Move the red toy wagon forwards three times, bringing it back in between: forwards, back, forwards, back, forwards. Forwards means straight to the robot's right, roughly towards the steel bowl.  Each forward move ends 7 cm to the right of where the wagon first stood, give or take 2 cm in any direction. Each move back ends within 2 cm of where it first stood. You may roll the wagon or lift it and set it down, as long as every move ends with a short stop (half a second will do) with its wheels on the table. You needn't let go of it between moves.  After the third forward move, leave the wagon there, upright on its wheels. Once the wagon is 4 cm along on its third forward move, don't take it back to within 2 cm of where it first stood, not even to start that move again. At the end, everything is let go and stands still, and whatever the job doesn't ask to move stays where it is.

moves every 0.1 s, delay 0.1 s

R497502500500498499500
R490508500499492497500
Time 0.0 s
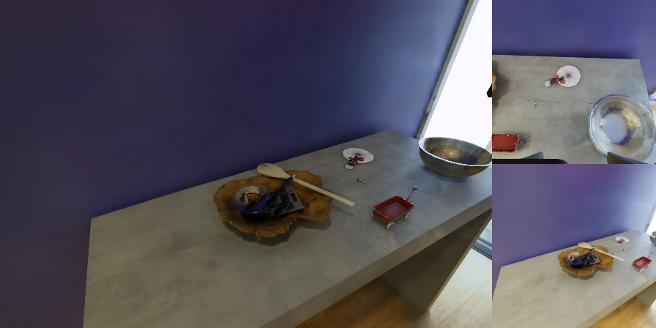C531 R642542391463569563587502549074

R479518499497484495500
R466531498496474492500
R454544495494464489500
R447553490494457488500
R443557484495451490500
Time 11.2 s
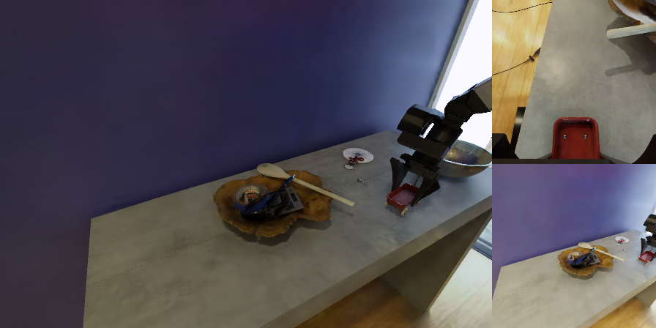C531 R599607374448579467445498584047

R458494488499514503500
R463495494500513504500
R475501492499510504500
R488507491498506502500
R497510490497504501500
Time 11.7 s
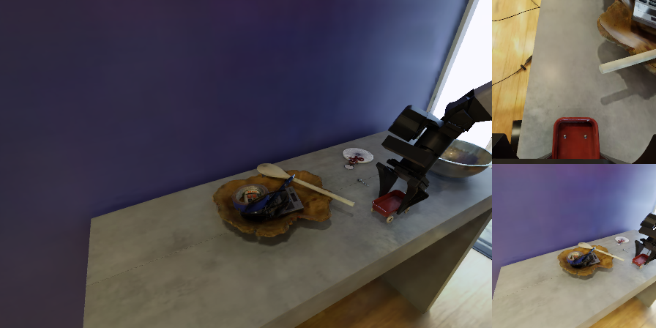C531 R588607368444579474454497589047

R498509492498502502500
R496504494498501502500
R498503495
R500503495
R500503495
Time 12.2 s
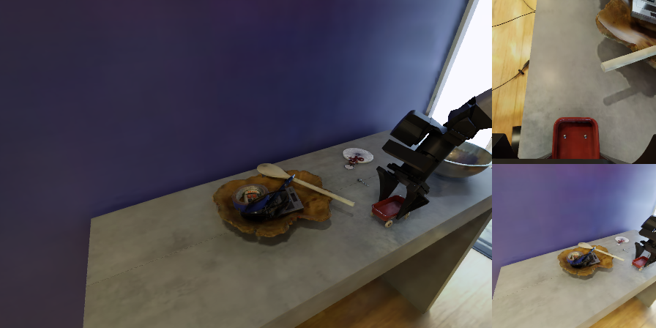C531 R588609367442577475458497591047

R500503496
R500503496
R500503496
R501503496
R500493504499498499500
R500482512499496499500
R513479518499491499500
R525477521499486500500
R525481517498488501500
R530489512497488502500
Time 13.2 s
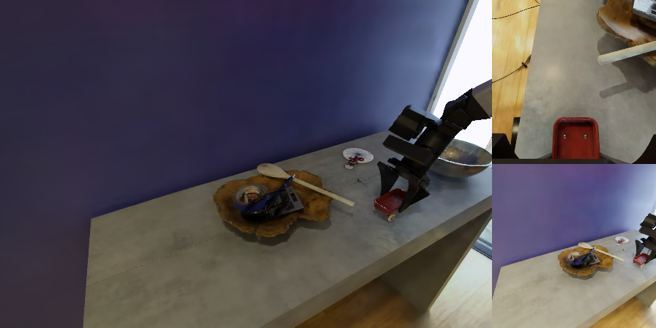C531 R592607372446580472452498588047

R530494507497486504500
R521493504497488505500
R514498499497491505500
R508503492497494504500
R504505487496496504500
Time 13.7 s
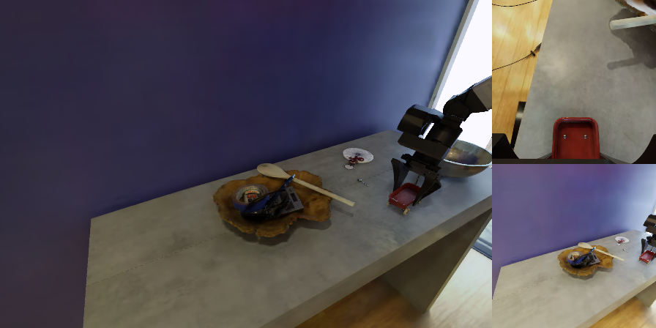C531 R602608376450580467443498582047

R502506488496497504500
R501502492497498504500
R503502494498499502500
R504502495
R504502496
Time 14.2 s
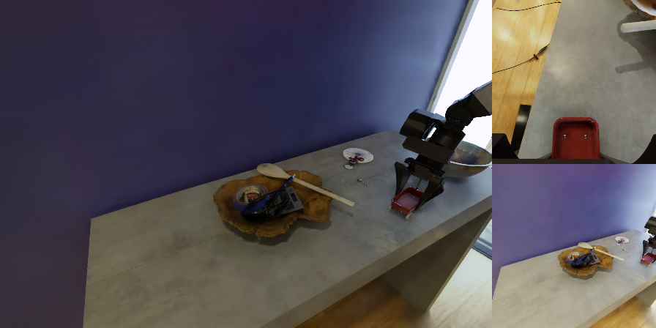C531 R602609374448578465442498581047

R505502496
R505502496
R505502496
R505502496
R498492501
R492482505498500500500
R478479500498504500500
R464476495499508501500
R466479493499508502500
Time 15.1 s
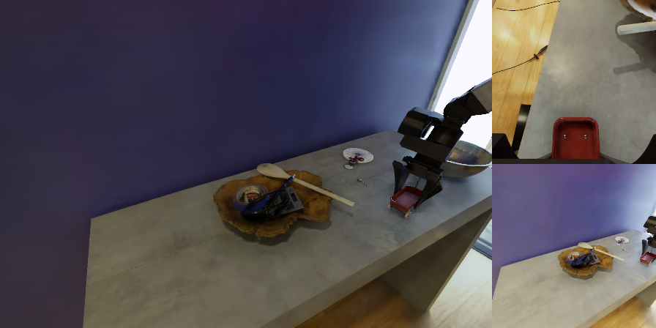C531 R600608373449579465442499582047

R462486492499512503500
R458491496500517505500
R463492502502516506500
R475498501501512505500
R489504498500508504500
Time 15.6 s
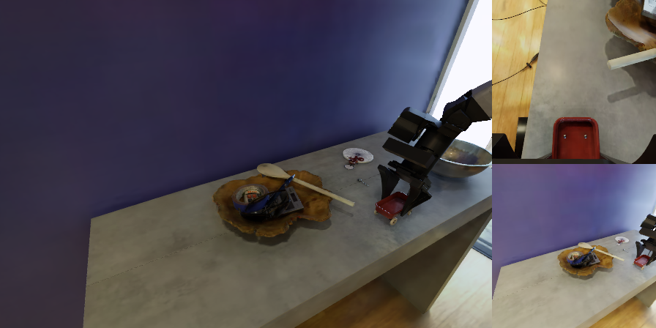C531 R589607367446579471452500588047

R497506498499506503500
R499506499499504503500
R500503500500503502500
R501503501
R502503501
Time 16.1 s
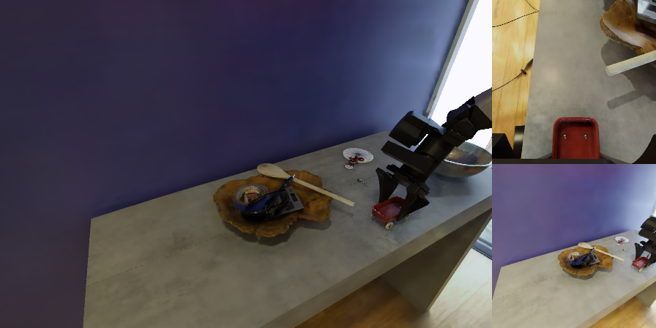C531 R587609366442577474457499590047

R503503501
R503503501
R503503501
R503503501
R503503500
R502493509500498500500
R502482517500497500500
R515479522500491499500
R526477526500487500500
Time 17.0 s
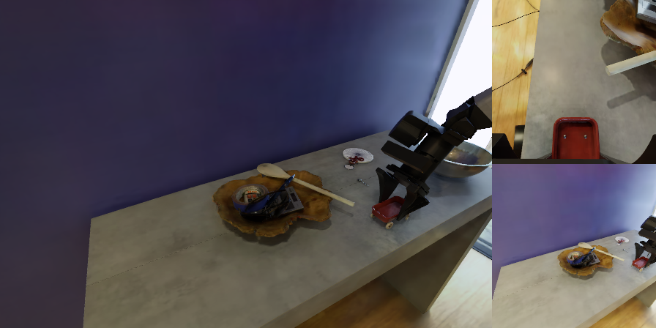C531 R588608367444578473456499590047

R525481520499488501500
R530490512497488502500
R530495506497487503500
R522494504497488505500
R516498499497491505500
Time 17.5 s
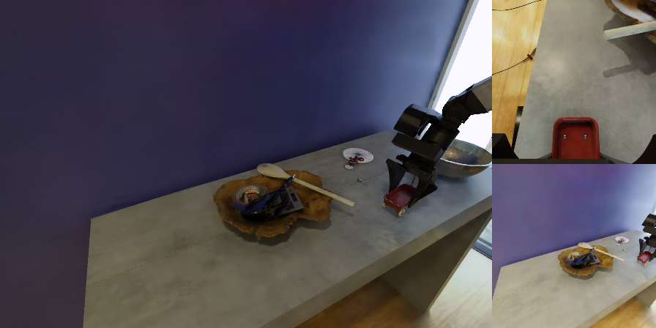C531 R599607375449580469446498584047

R510502493496494504500
R505504487496495504500
R502504488496497504500
R500501492497498504527
R502501495497499502527
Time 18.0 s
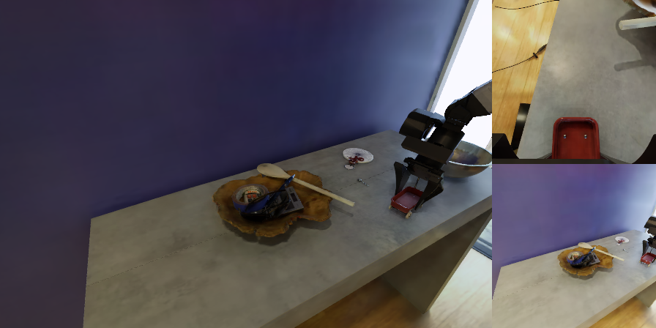C531 R603609374449579465442498581051

R502499497498499502518
R498496500
R498496500
R498495500499499503500
R497495500
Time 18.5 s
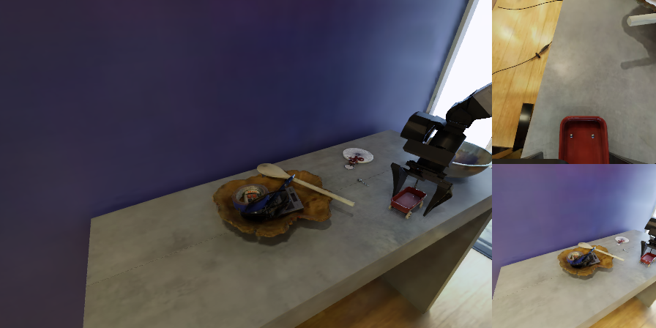C531 R604610373450579464442499581074

R493480505502499506500
R489464509506500508500
R486444514510500512500
R483426518514500515500
R487438514512500513500
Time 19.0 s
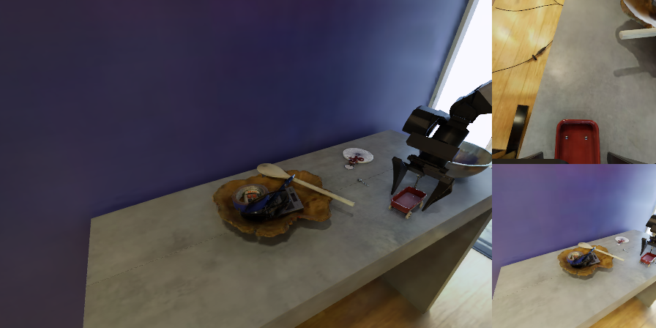C531 R601604375445577467441492580074

R493461509507501508500
R498483504502501503500
R500492502
R500492502
R500492502
R500492502
R500493502
R500493502
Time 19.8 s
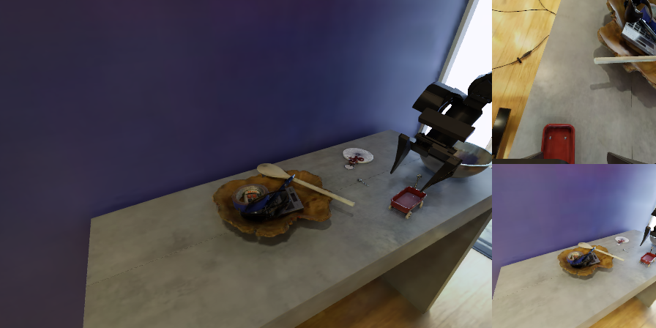C531 R599593377439574473442481579074

R499493501
R499493501
R499495500
R499497500
hold
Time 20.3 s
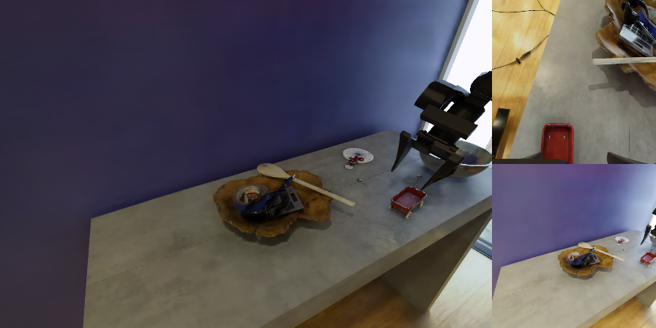C531 R599591377438574473442480579074

hold
hold
R499499501
hold
hold
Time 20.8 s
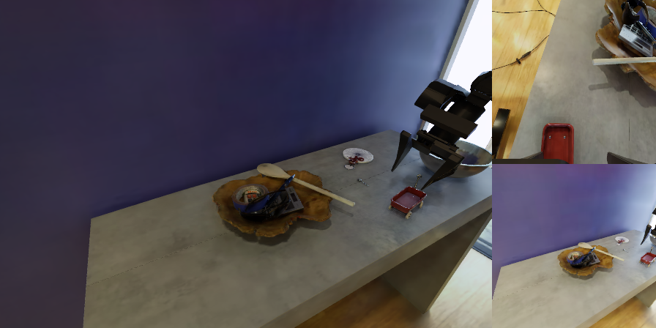C531 R599591377438574473442481579074

hold
hold
hold
hold
hold
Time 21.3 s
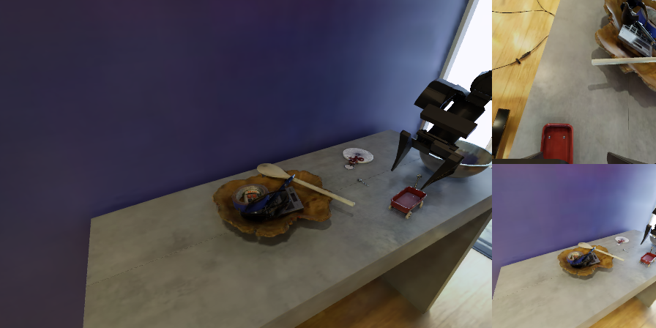C531 R599591377438574473442481579074

hold
hold
hold
hold
hold
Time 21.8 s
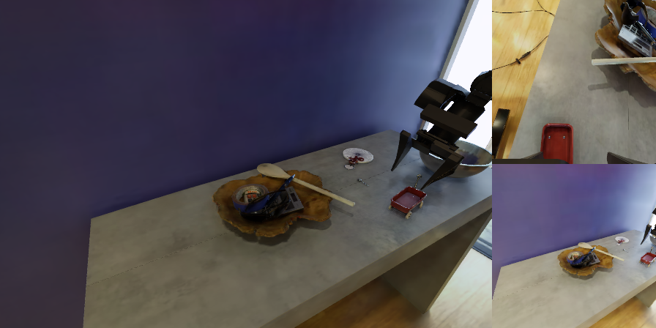C531 R599591377438574473442481579074

done
